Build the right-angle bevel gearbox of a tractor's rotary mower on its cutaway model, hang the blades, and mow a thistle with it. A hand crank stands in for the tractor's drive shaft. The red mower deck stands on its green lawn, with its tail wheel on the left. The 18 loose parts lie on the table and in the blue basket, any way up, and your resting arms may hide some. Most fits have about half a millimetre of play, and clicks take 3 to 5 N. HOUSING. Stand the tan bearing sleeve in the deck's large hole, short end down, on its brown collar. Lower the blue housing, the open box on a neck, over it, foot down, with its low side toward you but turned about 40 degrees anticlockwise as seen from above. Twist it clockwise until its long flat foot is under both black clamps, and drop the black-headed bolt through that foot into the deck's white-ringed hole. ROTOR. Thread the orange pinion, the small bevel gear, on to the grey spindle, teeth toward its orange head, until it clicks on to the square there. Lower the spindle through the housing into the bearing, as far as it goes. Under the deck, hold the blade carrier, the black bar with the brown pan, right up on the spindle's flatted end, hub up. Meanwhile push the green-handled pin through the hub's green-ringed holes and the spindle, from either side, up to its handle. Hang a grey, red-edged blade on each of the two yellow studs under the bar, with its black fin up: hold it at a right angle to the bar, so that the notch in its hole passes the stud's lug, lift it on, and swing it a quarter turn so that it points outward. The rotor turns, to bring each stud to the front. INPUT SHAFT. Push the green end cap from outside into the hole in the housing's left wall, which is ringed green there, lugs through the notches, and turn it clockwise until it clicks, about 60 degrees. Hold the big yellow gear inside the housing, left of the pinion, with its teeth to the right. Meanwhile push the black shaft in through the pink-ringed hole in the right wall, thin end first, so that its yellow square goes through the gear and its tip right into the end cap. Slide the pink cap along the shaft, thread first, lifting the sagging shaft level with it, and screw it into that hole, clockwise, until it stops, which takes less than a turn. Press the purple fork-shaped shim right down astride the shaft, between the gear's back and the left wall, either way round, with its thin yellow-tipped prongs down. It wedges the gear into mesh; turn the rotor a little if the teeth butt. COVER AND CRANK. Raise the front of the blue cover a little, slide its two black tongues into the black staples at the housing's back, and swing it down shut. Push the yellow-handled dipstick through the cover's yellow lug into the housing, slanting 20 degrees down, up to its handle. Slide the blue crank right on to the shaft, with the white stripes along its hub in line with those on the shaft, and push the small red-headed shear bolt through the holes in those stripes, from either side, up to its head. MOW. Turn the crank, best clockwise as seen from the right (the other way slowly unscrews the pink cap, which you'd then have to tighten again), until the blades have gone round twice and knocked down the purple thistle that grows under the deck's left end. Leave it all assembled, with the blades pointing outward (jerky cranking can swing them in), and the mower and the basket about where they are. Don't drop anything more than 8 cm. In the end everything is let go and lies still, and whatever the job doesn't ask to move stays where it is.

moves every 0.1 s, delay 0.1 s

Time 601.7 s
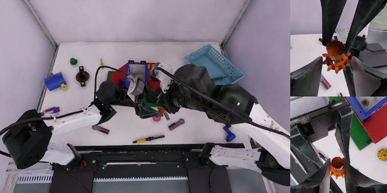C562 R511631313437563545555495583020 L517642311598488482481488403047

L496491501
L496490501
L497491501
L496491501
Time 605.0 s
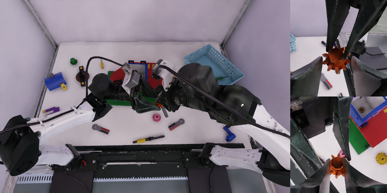C562 R510627315434557549556494582020 L514632313598487486484488402047

R500505499 L501504499
R500510498498500498490 L501507499
R500514499496500496490 L502511498498502502490
R501516498496500495490 L502513498498502503490
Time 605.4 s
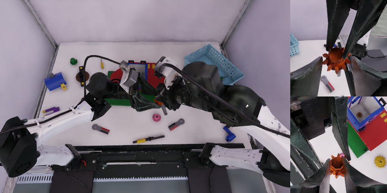C562 R510624315432554551557494582020 L514629314598485486485490402047

R501517498495500495490 L502515498498502503490
R501518498495500495490 L502516498498502504490
R501518498495500494490 L502516498498502504490
R501518498495500495490 L502516498497502504514
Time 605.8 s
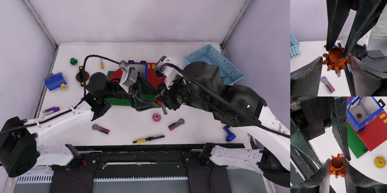C562 R510623315432554551557494582020 L514629314598485486485490402047

R501518498495500495490 L502515498497502504514
R501518498495499495490 L502515498497502504513
R501513499497500496490 L502521496495503506500
R500502501 L502526496493503508500
